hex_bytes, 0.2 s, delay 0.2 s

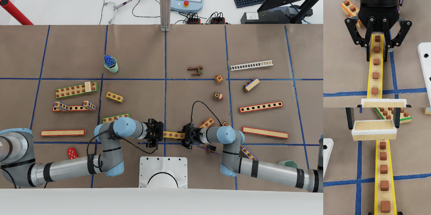R 78 1075 98, -63 77 7, 11 -1 99, 39. L -38 996 95, 42 91 -3, -7 0 -100, 63. Camera 1103, -2 97 24, 100 2 0

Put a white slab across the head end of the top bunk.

8D87FE6C58037E07AF7BA5817826CF83B81377BBD0
